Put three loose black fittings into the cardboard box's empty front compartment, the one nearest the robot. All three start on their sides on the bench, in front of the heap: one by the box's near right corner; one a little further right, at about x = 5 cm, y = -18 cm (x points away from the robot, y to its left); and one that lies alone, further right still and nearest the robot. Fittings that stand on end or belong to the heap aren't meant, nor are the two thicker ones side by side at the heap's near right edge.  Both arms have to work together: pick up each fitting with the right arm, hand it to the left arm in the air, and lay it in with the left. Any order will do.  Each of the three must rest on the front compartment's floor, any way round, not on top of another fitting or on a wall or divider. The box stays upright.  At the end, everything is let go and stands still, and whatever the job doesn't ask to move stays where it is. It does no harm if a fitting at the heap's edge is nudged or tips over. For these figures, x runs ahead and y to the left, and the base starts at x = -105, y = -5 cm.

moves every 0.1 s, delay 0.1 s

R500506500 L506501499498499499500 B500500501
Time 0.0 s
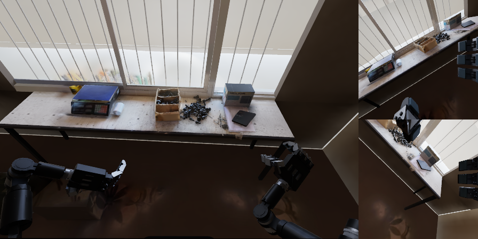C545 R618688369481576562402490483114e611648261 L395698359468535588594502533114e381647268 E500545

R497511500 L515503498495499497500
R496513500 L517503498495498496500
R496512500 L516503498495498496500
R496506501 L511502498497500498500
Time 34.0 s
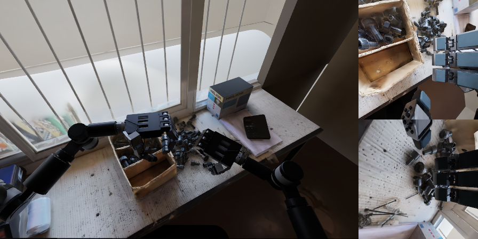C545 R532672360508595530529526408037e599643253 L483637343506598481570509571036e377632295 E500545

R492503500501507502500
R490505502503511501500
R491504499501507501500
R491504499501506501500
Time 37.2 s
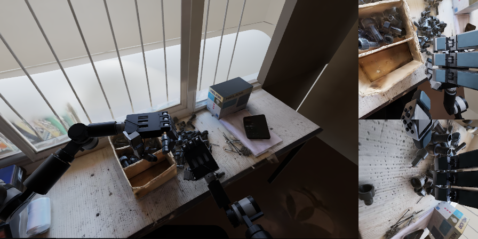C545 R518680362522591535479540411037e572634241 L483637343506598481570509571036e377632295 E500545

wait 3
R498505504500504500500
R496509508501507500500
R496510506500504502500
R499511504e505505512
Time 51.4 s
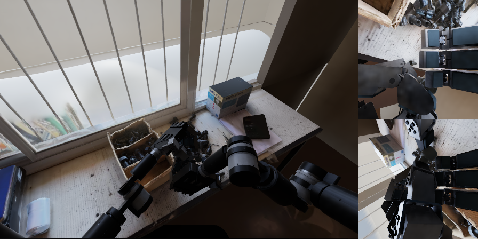C545 R520653346516509598591461489012e590631300 L519648351562571465514533593011e428636252 E500545

L500500500500500500510
hold
hold
hold
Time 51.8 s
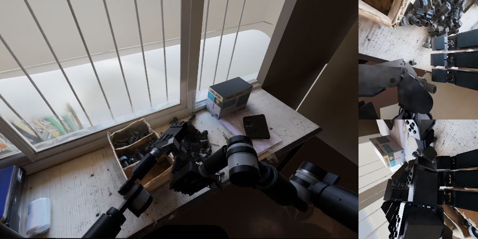C545 R520653346516510598591461488012e590631300 L519648351562571465514533593032e428636252 E500545

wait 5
L503499501
L506497502
L504498501
hold
hold
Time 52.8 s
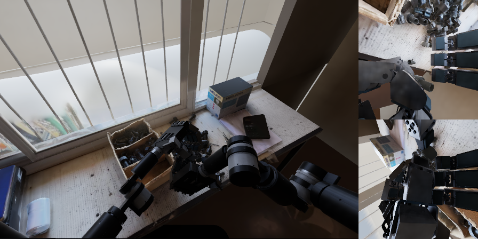C545 R520653346516510598591461488012e590631300 L520647351562571465514533593033e429636252 E500545

hold
L500500500500500500469
L500500500500500500469
hold
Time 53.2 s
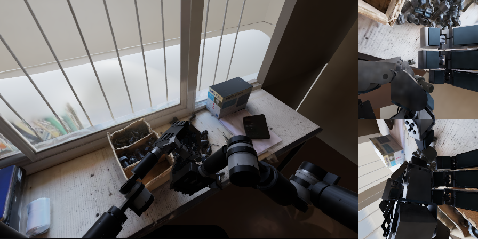C545 R520653347516509598591461489012e590631300 L520647351562571465514533593000e429636252 E500545

hold
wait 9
R500500500500500500530
R500501500500500500530
R500501500500500500507
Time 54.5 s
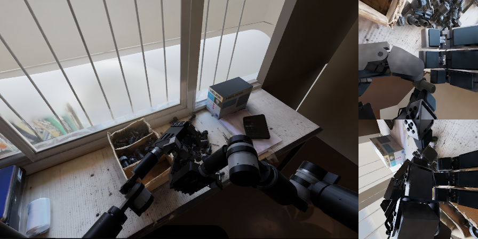C545 R520653347516509598591461489036e590631301 L520648352561572466514533593000e429636252 E500545

hold
hold
hold
hold
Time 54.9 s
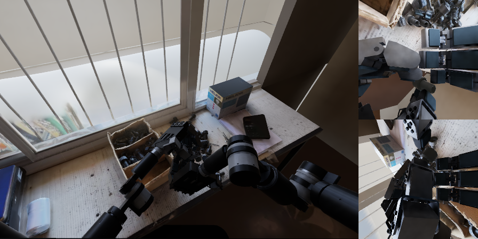C545 R520653347516509598591461489040e590631301 L520648352561572466514533593000e428636252 E500545

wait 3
L499498501
L497496503
L496493505
L495491506
L495490507
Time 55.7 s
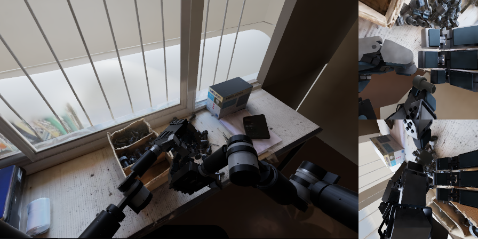C545 R520653347516509598592461489040e590631301 L520644352562570465515533593000e426637255 E500545

L494491508
L495496505
L496497504
L495494506501500501500
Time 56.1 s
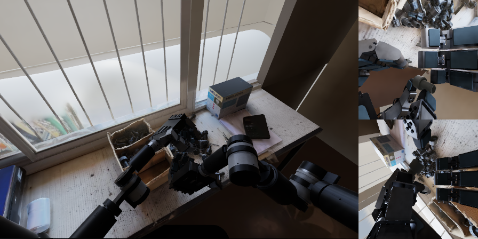C545 R520653347516509598592461489040e590631301 L518640355562570465515533593000e421639259 E500545

R501502499 L492495505504502502500
R502503498 L490498503505503503500
R503507496 L489501503506503504500
R504511495 L489502502507504505500
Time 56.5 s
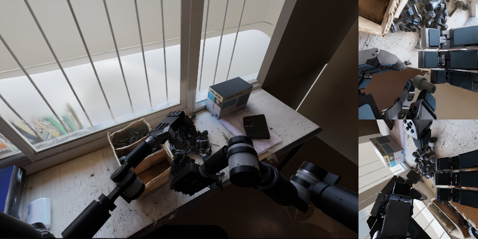C545 R521654346516509598591461489040e591631300 L515638356559574467517529594000e414641264 E500545

R506512497497502503500 L488505501508505505500
R507512500495505506500 L487507500510505505500
R507511502494506509500 L487507498510506506500
R508511503493507510500 L487506499510506506500e480502510
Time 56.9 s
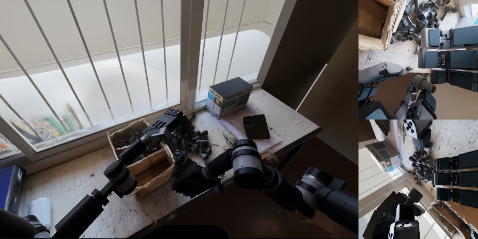C545 R523659346520515597593466486040e595634297 L510639356551581473523518596000e407642268 E500545

R505507502496504506500 L492505501506503503500
R505507502496504506500 L492504500505503503500
R507510504494506509500 L488506499509504505500
R505507502496504506500 L492504500506503503500
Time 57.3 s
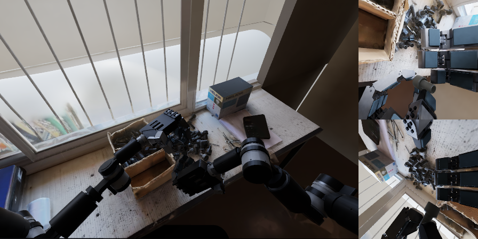C545 R525662347525526593595477481040e601636294 L506641355545587479529509595000e401642271 E500545

R505507502496504506500 L493504499505503503500
R506510504494506509500 L488507499509505505500
R505507502496504506500 L492504500506503504500
R505507501496505506500 L492504500505503504500
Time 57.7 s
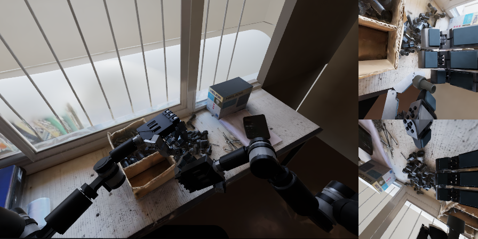C545 R528665348529534589596485475040e606638290 L503642354539591484534501594000e397642273 E500545

R507510503493507509500 L488506500509505505500
R509509502492507511500 L487507500510505505500
R511507501492508512500 L487507499510505505500
R510507501492508512500 L487506499510506505500
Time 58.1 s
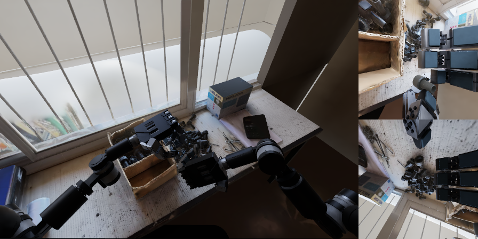C545 R530668349531546583595494468040e612640286 L498644354533594492540493591000e392642276 E500545

R510508501492508512500 L487506499509506506500
R506505500495505507500 L492504500505503504500
R507503499495505507500 L492504501506503503500
R510502499492508511500 L488505500509505504500
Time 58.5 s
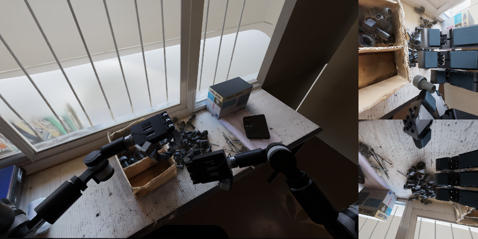C545 R535670349531560574590506457040e619641279 L493646353526597502548485586000e386640279 E500545

R512503498491509513500 L487506499510505505500
R512503498491509513500 L487507499510505506500
R512503498491509513500 L487506499510506506500
R512502498491509513500 L487506500510506505500
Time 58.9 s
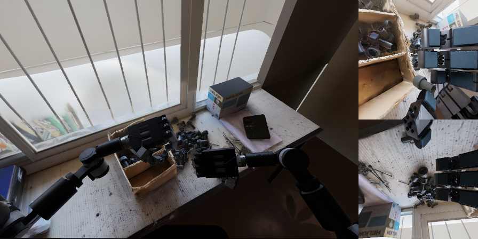C545 R539671349527574561582516444040e624641272 L488648352519597514557477579000e382639281 E500545

R512503497490509513500 L487506499510506505500
R511503498491508513500 L487506499510506505500
R506502498495505507500 L492504500506503503500
R507502498495505508500 L492504500505503503500
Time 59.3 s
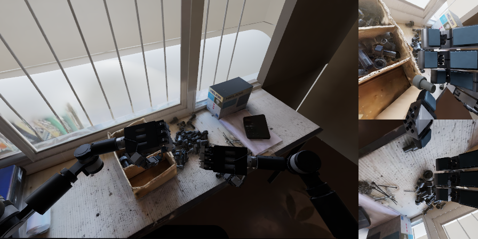C545 R544672348519585548571522433040e628641265 L483650351515595526565471570000e377637284 E500545

R510502499492508512500 L489506500509505505500
R507501499494505507500 L493503501506503503500
R506501498495504507500 L493503501505502503500
R509502498494507510500e496501485 L490505500508504504500
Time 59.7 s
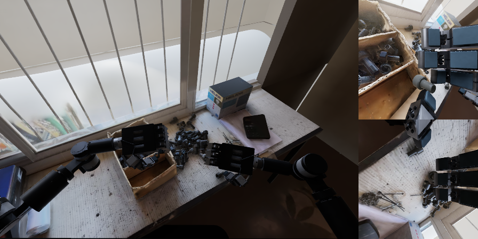C545 R548672348512591539562524425040e629641260 L480652351511593534570468564000e374636286 E500545

R507502499495506508500e495501488 L491504500506503503500
R505501498495504507500 L493503500505503503500
R506502498494505507500 L492504500507503504500
R506502499495505507500 L492504500507503503500
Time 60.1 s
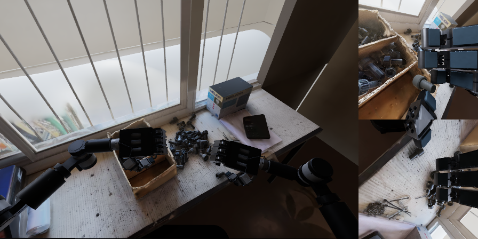C545 R551673348503595531552525418040e628641256 L476653351509591542575466557000e371635287 E500545

R503501499497503505500 L495503501504502502500
R501503500497503505500 L496502500502501502500
R500505500496504506500 L496502501503501502500
R498505500497503504500 L498502501
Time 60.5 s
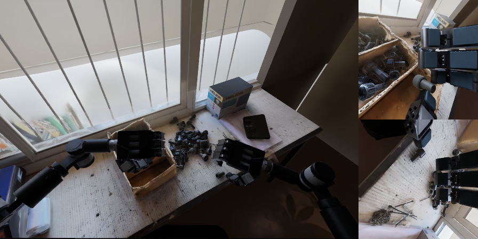C545 R552674347497597526545524414040e627641253 L474654351507588546577466553000e369634288 E500545

R496504501
R496503501
R497503501
R497503501
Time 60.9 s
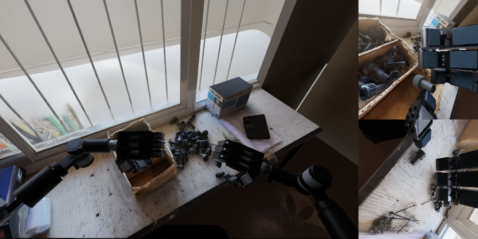C545 R551676347495597523543523413040e625641252 L474654351507588547578466553000e369633288 E500545

R497503501
R497502501
R498502500
R498502500
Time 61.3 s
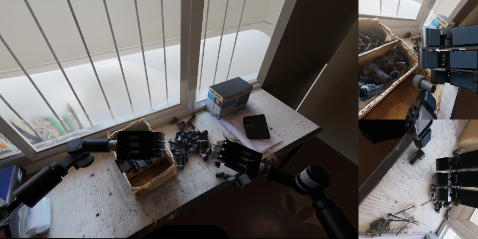C545 R550677347495597523543523413040e624642253 L474654351507588548578466552000e369633288 E500545

R498502501
R498502501
R498502501
R498502500
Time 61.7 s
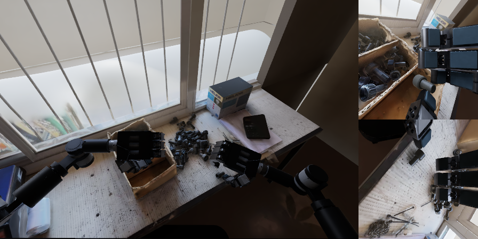C545 R549677347495597523543523413040e624642253 L474654351507588548578466552000e369633288 E500545

R499502500
R499502501
R498501501
R498501501
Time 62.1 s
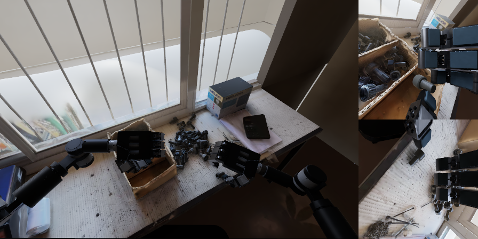C545 R548678348495597523543523413040e623642254 L474654351507588548578466552000e369633288 E500545

R498502500
R499502500
hold
hold
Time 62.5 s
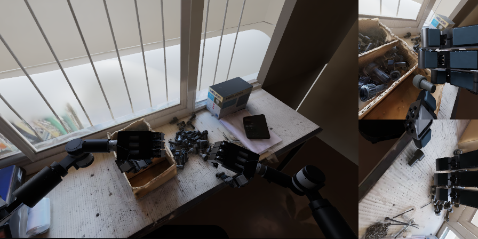C545 R548679348495597523543523413040e622642254 L474654351507588548578465552000e369633288 E500545

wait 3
R500506501 L503505502500500499500
R500512502501499499500 L506510504
R499514501 L508511503499500498500
R499514502 L508510503
R500514502 L508511503
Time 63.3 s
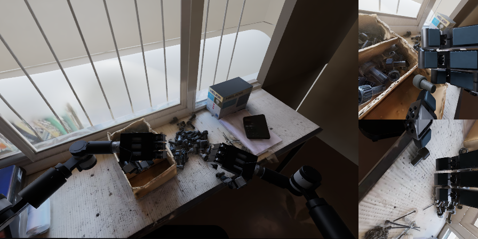C545 R548684349496597524544524413040e621642255 L476658352508588548577465552000e373635288 E500545

R500513502 L508511504500500499500
R500507500 L505506502
R499505500 L503506501
R499508501 L504510502500500499500
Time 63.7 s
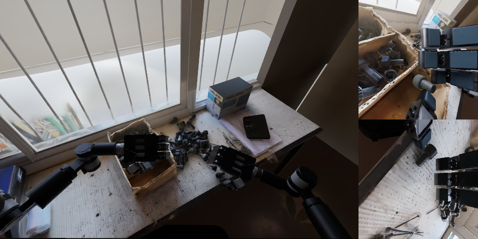C545 R548688349496597524544523413040e620643257 L478662354509588547577464553000e377635288 E500545

R500507501 L504513501
R500505501 L502513500
R500503501 L501513500
L501514500
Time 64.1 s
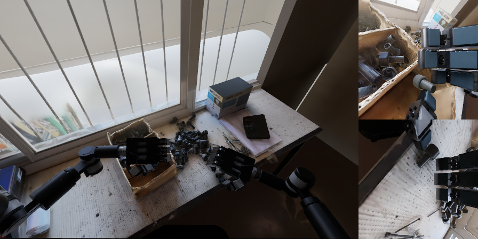C545 R547690349495597523544523413040e619643258 L479667354509587548577463553000e379636288 E500545

R501502501501500500471 L500514499
R501502501501500500471 L500514499
L500513500
L500511500
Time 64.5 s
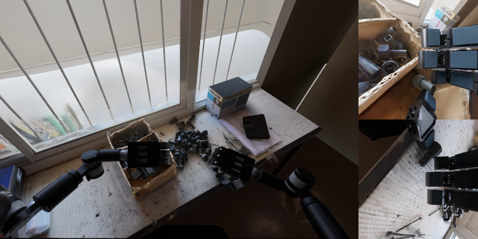C545 R548691350495597524544524413012e619643259 L479674354509587548577463553000e382637287 E500545

R500497500 L500509500
R500495500 L500509500
R500491500 L501505500500500499523
R499488500 L501501499499500499523
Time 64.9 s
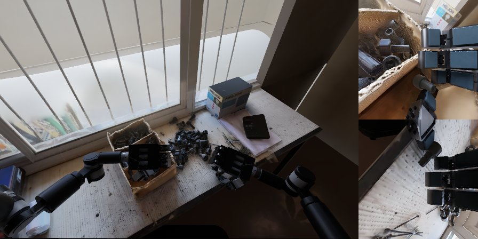C545 R547688350495597525544525414011e619643258 L479677354510587548577463552008e383637287 E500545

R500488500 L500500500499500500507
R500487500
R500493500
R500494500 L500497500
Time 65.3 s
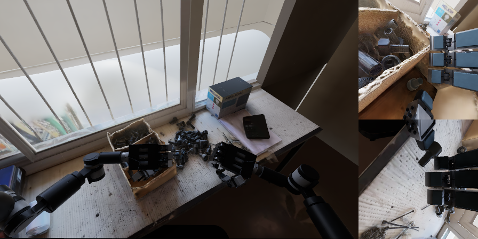C545 R547682350495597525544525414011e620643257 L480677354510587548577462552023e384637288 E500545

R500489500 L500494500
R501491500 L499490500
R501495500 L499487500
L500493500
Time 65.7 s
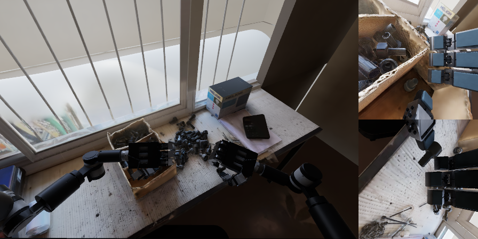C545 R547679350495597525544525414011e621642256 L480673354511587548577462552023e383637288 E500545

L500494500
L500490500
L500490501
L499492500
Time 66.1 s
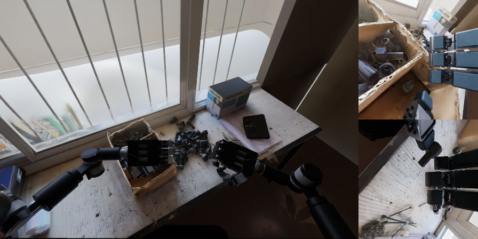C545 R547678350495597525544525414011e622642256 L480670354511587548577462552023e381637288 E500545

L499492500
L500493500
L500494500
L500494500
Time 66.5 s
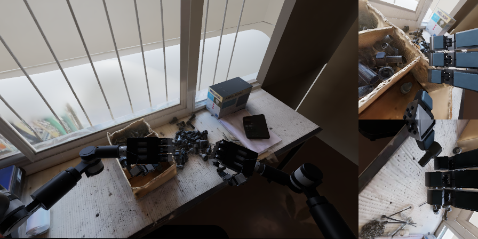C545 R547678350495597525544525414011e622642256 L480666354511587548577462552023e380636288 E500545

L500495501
L500495501
L499496500
L499497500
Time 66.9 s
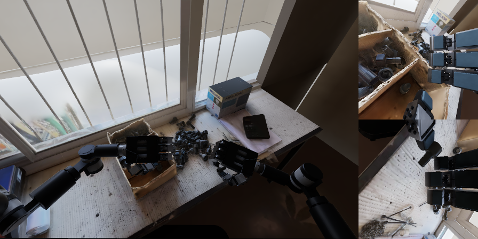C545 R547678350495597525544525414011e622642256 L480664353511587547577462552023e379636288 E500545

L500497500
L500497500
L500497500
L500498500
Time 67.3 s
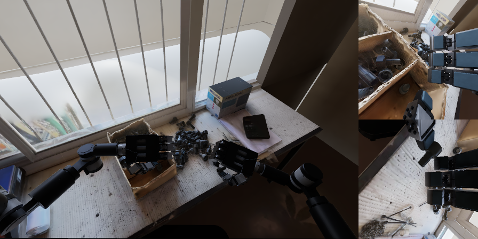C545 R547678350495597525544525414011e622642256 L480662353511587547577462552023e378636288 E500545

L500498500
L500498500
L499498500
L499498500
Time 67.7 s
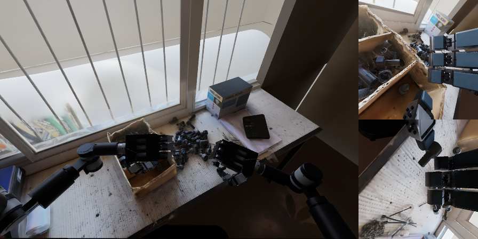C545 R547678350495597525544525414011e622642256 L480661353511587547577462552023e378636288 E500545

L500498501
hold
L500499500
hold
